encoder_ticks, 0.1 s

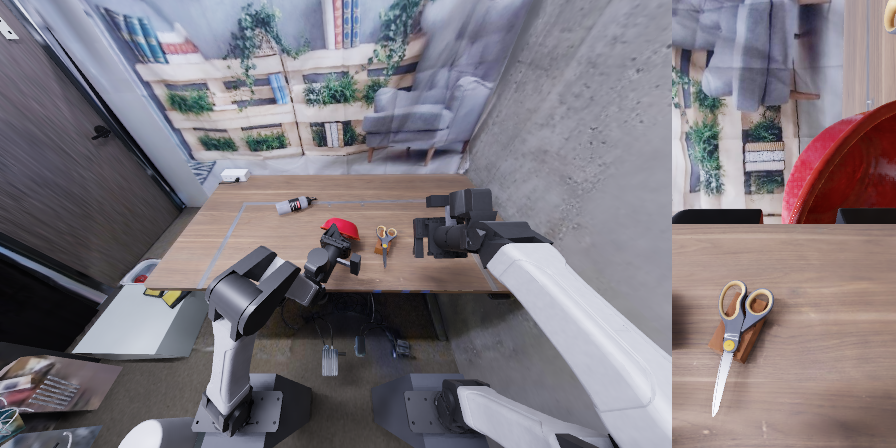R joints 0 75 69 -44 0 0, 327 -249 188, 64 0 -77, 0 -100 0, 74. L joints -32 122 48 79 -7 89, 475 26 139, 90 -43 8, 6 -5 -100, 7. Camera 19 8 642, 68 1 -73, 0 -100 -2
2052,2906,2835,1549,2048,2048,74,1684,3437,2592,2946,1971,3063,7

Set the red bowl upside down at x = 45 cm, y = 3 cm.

2052,2906,2835,1549,2048,2048,74,1684,3464,2587,2986,1976,3078,0
